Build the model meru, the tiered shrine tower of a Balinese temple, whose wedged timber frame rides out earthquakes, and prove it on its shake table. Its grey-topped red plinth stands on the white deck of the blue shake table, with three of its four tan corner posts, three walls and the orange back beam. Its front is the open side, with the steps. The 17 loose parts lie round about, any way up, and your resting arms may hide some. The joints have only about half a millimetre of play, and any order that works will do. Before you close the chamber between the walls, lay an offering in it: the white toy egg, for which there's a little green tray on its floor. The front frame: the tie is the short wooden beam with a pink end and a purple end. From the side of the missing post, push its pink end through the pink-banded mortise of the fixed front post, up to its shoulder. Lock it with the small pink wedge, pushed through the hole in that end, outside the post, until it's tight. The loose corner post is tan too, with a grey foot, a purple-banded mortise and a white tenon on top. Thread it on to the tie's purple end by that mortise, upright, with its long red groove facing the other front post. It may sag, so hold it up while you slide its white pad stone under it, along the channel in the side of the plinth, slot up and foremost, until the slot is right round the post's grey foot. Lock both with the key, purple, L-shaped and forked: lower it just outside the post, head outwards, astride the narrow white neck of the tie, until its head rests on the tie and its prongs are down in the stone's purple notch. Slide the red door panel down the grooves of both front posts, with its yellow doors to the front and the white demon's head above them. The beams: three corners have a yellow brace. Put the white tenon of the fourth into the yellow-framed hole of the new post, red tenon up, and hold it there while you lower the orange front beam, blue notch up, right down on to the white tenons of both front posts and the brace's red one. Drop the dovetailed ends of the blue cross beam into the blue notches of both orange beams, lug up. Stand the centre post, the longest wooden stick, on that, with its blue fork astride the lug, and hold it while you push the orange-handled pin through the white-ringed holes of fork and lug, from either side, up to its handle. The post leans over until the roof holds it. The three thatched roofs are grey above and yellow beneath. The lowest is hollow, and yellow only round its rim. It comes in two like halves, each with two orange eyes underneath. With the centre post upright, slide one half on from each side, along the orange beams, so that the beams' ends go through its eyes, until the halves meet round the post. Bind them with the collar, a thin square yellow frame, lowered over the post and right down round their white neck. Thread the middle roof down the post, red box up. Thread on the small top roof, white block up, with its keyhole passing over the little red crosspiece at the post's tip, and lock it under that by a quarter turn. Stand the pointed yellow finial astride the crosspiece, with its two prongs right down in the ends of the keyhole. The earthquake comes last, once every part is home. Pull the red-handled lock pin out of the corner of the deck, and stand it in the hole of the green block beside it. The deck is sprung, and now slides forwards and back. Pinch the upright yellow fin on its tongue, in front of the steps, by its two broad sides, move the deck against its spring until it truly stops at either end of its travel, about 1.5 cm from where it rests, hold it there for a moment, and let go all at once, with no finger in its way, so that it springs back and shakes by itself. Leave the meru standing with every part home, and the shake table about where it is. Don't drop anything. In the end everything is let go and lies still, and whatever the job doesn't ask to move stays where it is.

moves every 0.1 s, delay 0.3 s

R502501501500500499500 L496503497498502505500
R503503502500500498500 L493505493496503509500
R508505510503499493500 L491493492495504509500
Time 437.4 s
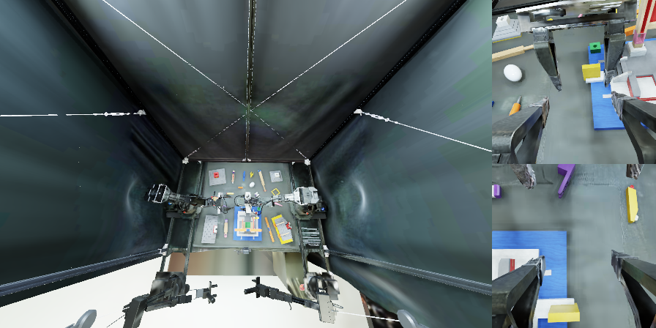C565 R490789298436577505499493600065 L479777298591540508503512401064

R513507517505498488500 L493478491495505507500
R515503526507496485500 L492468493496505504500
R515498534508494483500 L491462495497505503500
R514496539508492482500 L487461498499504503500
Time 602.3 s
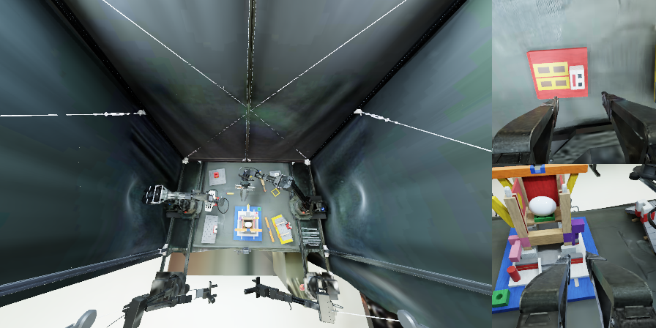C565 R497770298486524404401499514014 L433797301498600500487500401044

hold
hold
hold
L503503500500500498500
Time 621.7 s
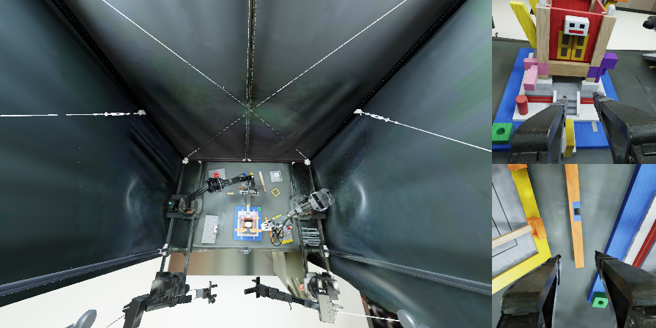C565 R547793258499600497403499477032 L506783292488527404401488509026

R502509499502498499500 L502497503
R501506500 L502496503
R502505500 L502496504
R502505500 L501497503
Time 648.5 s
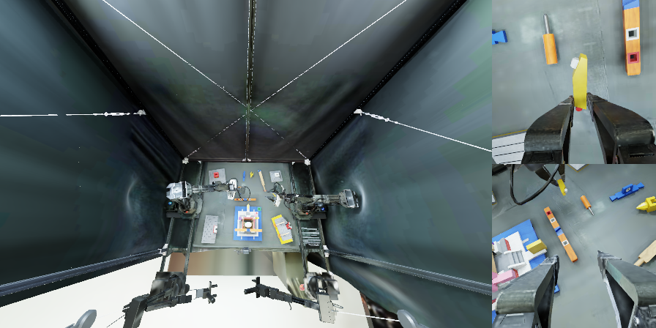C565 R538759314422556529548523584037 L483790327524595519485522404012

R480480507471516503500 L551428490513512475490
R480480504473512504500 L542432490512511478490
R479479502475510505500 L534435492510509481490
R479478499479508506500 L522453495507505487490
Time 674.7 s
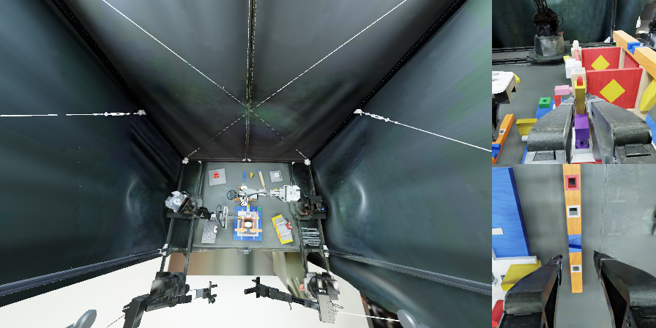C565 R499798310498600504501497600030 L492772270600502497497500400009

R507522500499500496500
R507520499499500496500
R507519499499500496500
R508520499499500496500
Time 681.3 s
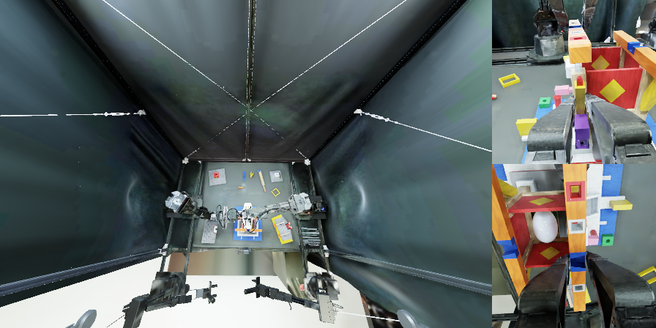C565 R507758270500600501503499600015 L492772270600502497497500400009

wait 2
R501503500501500498490
R502505500501500497490
R500507500502500497490
R498511500502501497490
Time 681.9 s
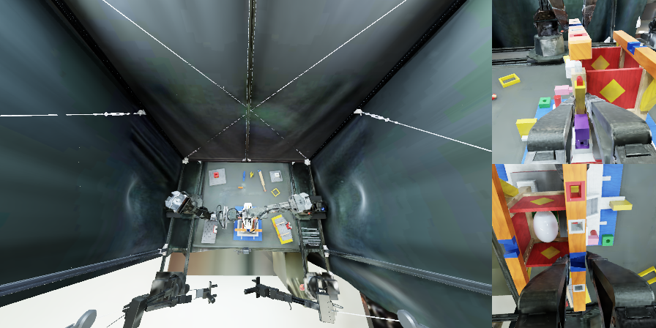C565 R507758270500600501503499600015 L492772270600502497497500400009

R496513500502501497490
R497513499501500496490
R497511500501500497490
R498509500
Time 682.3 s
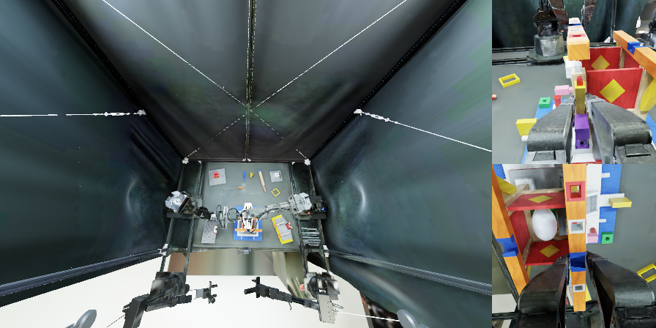C565 R507759270502600502504498600015 L492772270600502497497500400009

R498508500
R498508500
R498508500
R499505500
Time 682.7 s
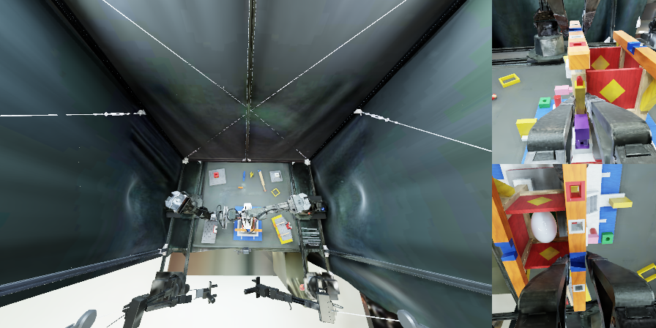C565 R507759270503600502504498600015 L492772270600502497497500400009

R499503500
hold
hold
hold
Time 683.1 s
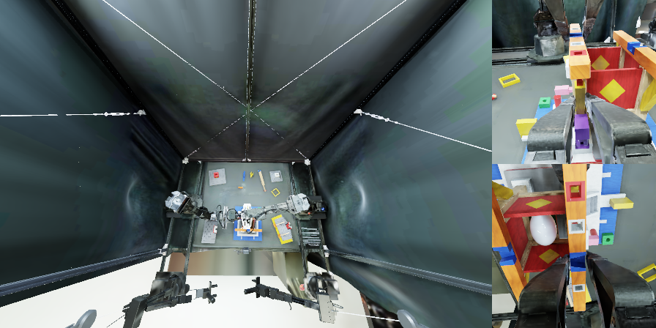C565 R507761270504600503504497600015 L492772270600502497497500400009

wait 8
R499502500
R500503500
R500503500
R500504500
R501506500
R502507501
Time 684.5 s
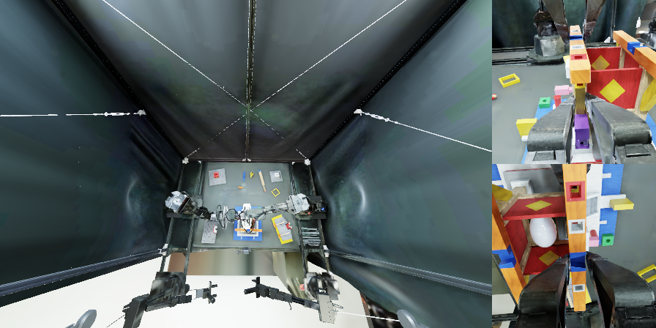C565 R506762270504600503504497600015 L492772270600502497497500400009

R504508501
R503506501
R502503501
R502501501
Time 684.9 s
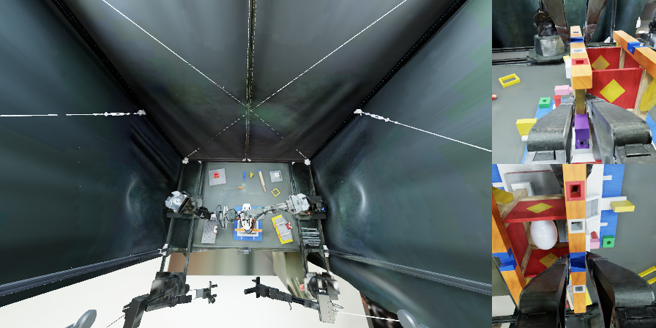C565 R506763270504600503504497600015 L492772270600502497497500400009

R502501501
hold
hold
hold
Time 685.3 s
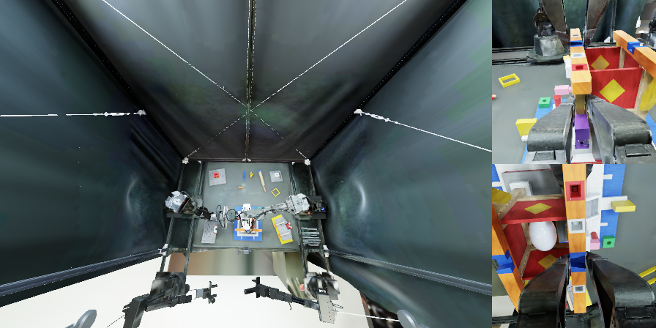C565 R506764270505600503504497600015 L492773270600502497497500400009

hold
R501498501
R501498501
R501498501
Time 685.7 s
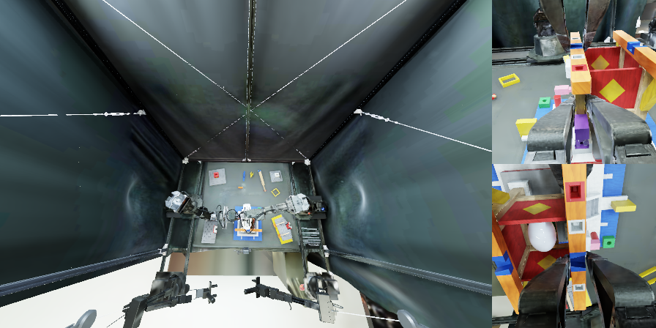C565 R506765270505600503504497600015 L492773270600502497497500400009

R501498500
R500498501
R500497501
hold
hold
R500498499
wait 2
R500501500
R498502500
R499505500
R500507499
R500507500
R500506500
R500506500
R499506500
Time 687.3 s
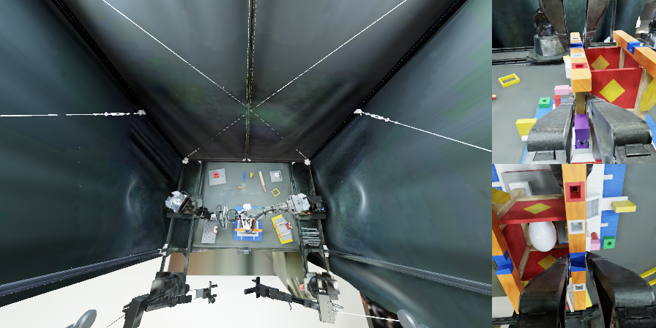C565 R506764270504600503504497600015 L492772270600502497497500400009

R499506500
R499506500
R500506500
R500505500
R500505500
R500504500
R500503500
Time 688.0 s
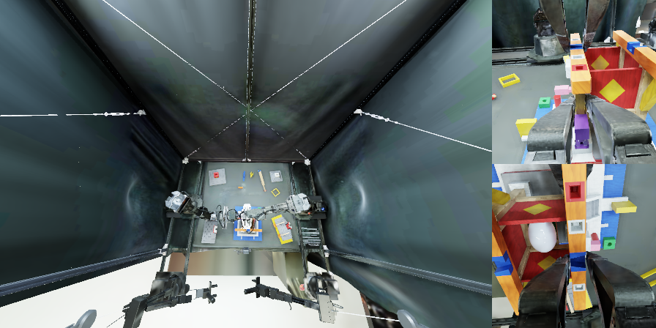C565 R506765270504600503504497600015 L492772270600502497497500400009

R500503500
R500503500
R500502500
R500503500
hold
R500503500
R499502501
R500502500
R500502500
hold
L500500500500500500519
L500500499500501500519
R500502500 L500500499500501500514
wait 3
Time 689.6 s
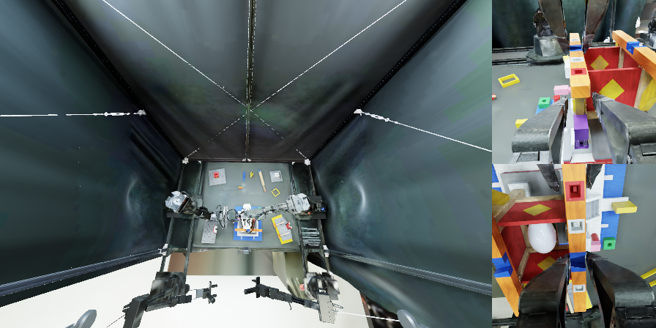C565 R506765270504600503504497600015 L492772270600502497497500400026

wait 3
R500502500 L499501499
R500502500 L498500499
L494499498500500499500
L490498497
L485498497
R500502500 L483498497
L484499498
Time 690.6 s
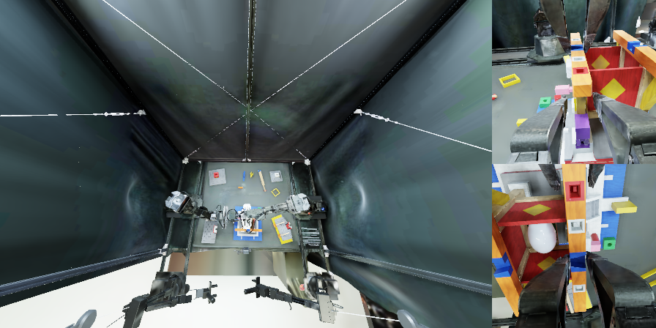C565 R506765270504600503504497600015 L491773271600502497497500400026

L489498498
L491499499
R500503500 L491500501
L490500502
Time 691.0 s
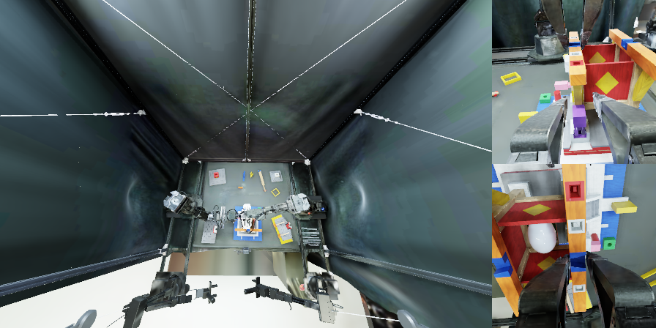C565 R506765270504600503504497600015 L486772270600502497497500400026

L490500501
L491500501500500501500
R500502500 L494500499
L497500499
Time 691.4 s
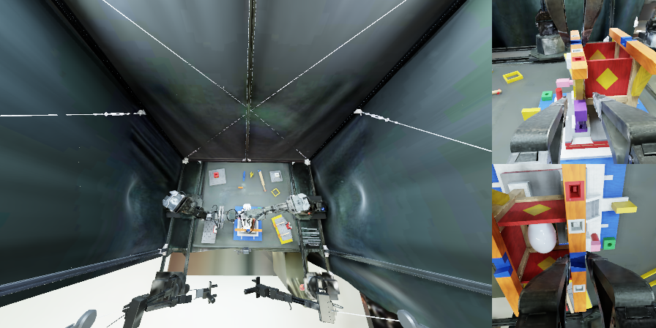C565 R506765270504600503504497600015 L484773271600502497497500400026

L498500498
L498501498
L498500498
L498500498
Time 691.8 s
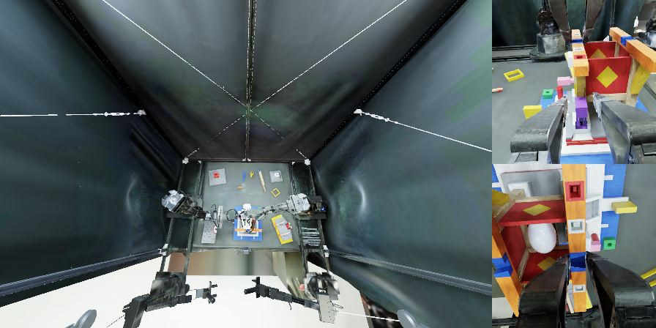C565 R506765270504600503504497600015 L483772271600502497497500400026

L498500498
R500502500 L499501499
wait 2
R500502500
hold
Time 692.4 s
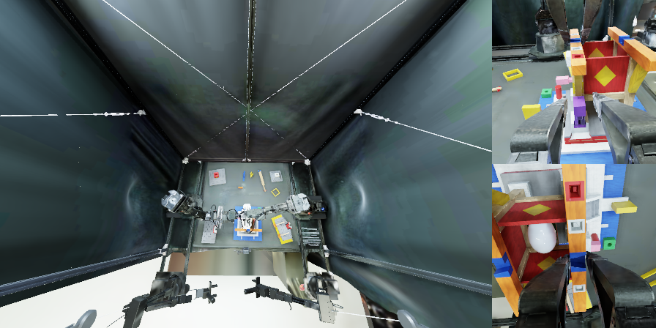C565 R506765270504600503504497600015 L482772271600503497497500400026

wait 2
R500502500500499500519 L499505501501501503500
R500502500500499499519 L499510501502501506500
R500501500500499500514 L497512504503501509500
R499497499 L496510505503501510500
R500495500500499500500 L495510505503502510500
R502494501 L493510505503503511500
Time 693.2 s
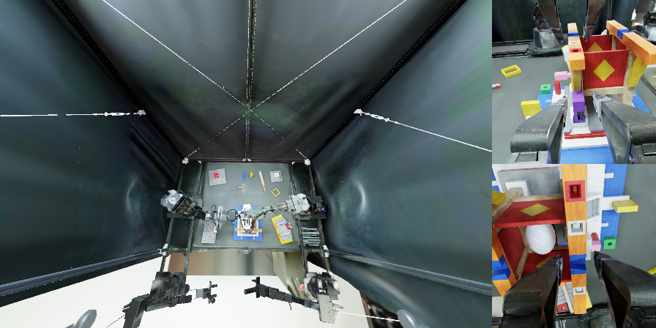C565 R507767270506600503504496600032 L482775271600509495495502400026

R502488501500500500500 L491511506504504512500
R501483500500500500500 L489511506504505512500
R497476501500501501500 L489507508501503511500
R493472504501503503500 L489504509497501511500
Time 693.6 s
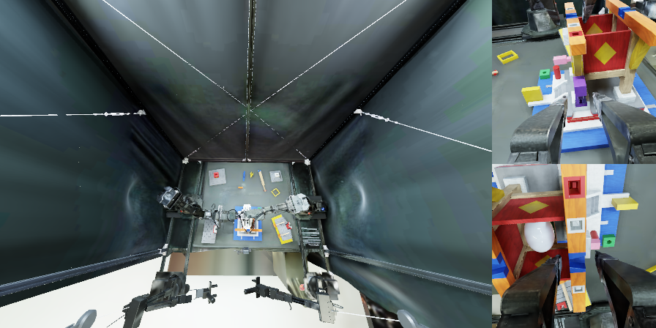C565 R508766270508600504504496600032 L479778272597522492491505401026

R487478516503510506500 L493493510492498506500
R482484527505516508500 L497485509489495503500
R479491545508524509500 L500489506492496501500
R478496556510530510500 L501496503495498501500
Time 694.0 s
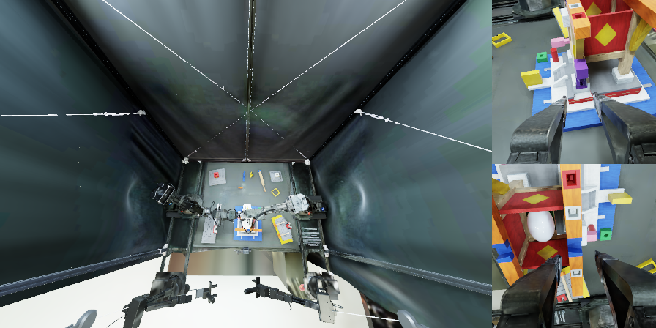C565 R507759271506600505507495600032 L475778274594532489488501401026

R479498565512533510500 L502500501
R481498568513533511500 L502500501
R482503570512533512500 L502500500
R482507570512533514500 L502501501
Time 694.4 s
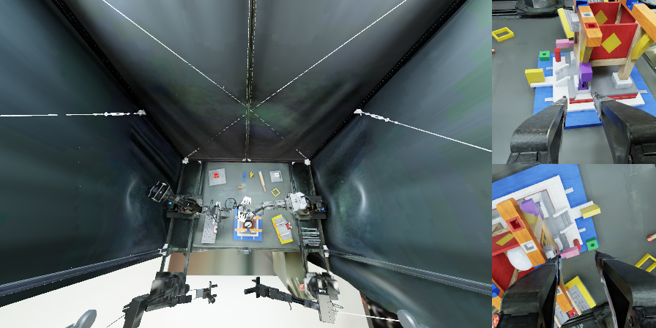C565 R500758288500599515540486590032 L474776276594532490491495401026

R485520569511532512500 L502500501
R488529568510531510500 L502499500
R492536566509529509500 L502499500
R496538566509528509500 L502499499
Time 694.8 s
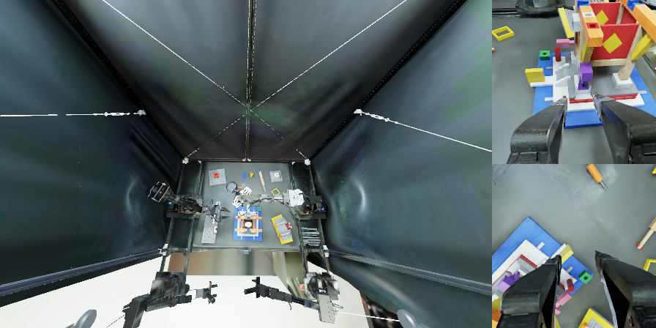C565 R494762311495595529575484564032 L474776276594533490491494401026

R500539566508528510500
R503540566508527510500
R508540564508526509500
R512540563508525509500
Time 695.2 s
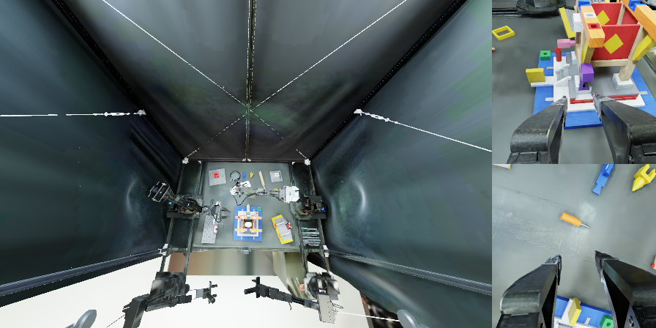C565 R492776333497592540595489531032 L475776276594533490492494401026

R516537553507521506500
R518534544507517503500
R512520525505509501500
R506507512503503500500
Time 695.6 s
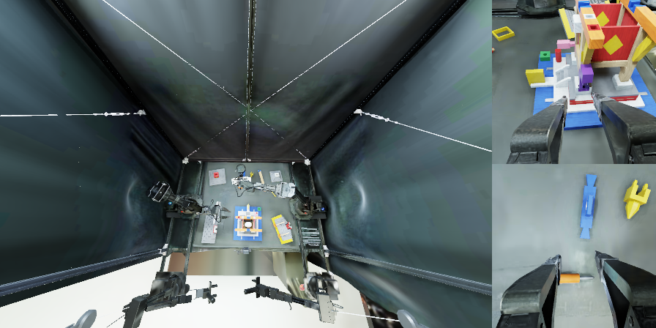C565 R495791353502588547600499499032 L475775276594532490492494401026

R501499505
R501498504
R500498503
R501498503
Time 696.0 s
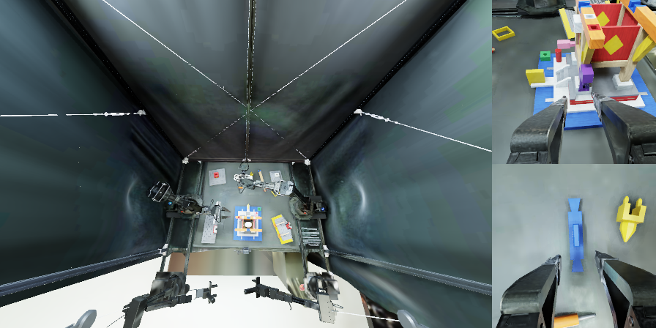C565 R498796359505587549600499491032 L475776276594533490492493401026

R500497502
R500498501
R500499501
hold
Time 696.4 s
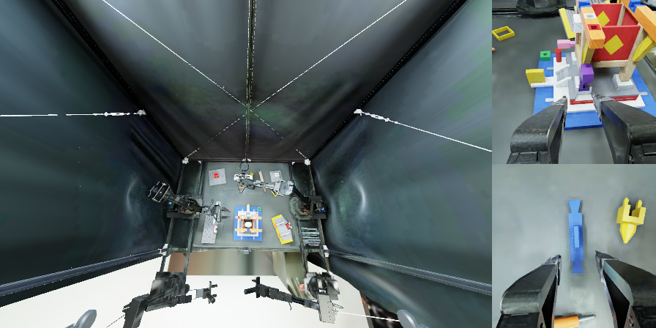C565 R498796359505587550600499491032 L475776276594533490492493401026

R499502503
R499505506500500501500
R500511509
R501514511
R502513510
R502511508
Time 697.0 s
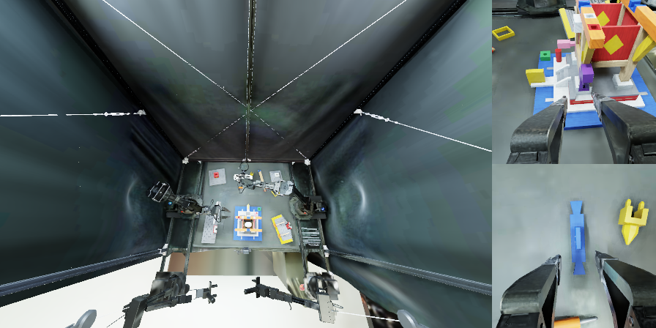C565 R498797360504586550600501491032 L475776276594533490492493401026

R502510506
R502510506
R502509506
R503509506500501499500
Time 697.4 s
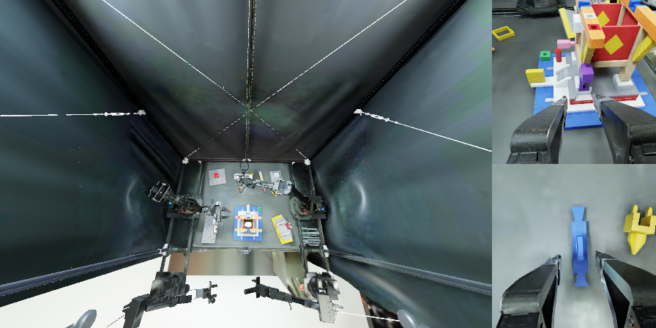C565 R498801363504586550600501491032 L475776276594533490492493401026

R503509505
R503507504
R502504503
R502503502
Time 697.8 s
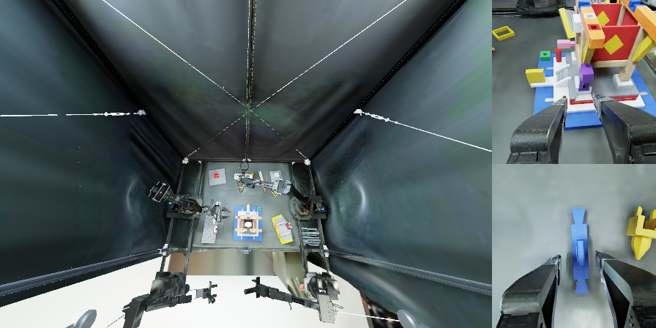C565 R498804364504586550600500491032 L475776276594533490492493401026

R502502502
R501501502
R501501502
R500500500500500499467
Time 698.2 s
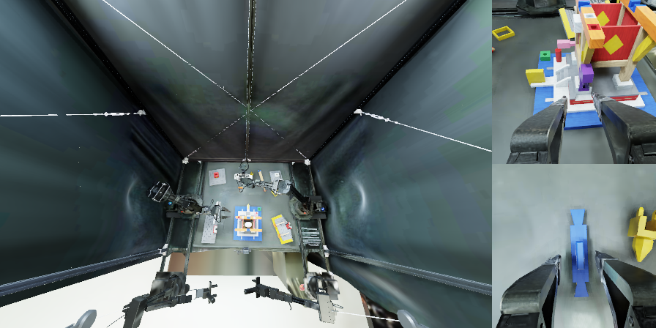C565 R498804364505586550600500491032 L475776276594533490492493401026

R500500500500500499467
R499498500500500500481
R498497501500499500493
R498498500500499500493
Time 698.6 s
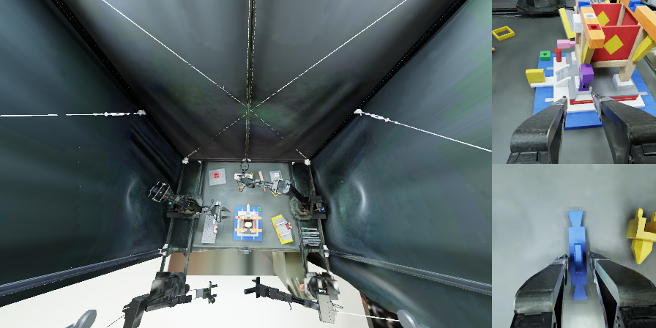C565 R499805365506586550600499490007 L475776276594533490492493401026

R498498500500500501493
hold
hold
R498499499
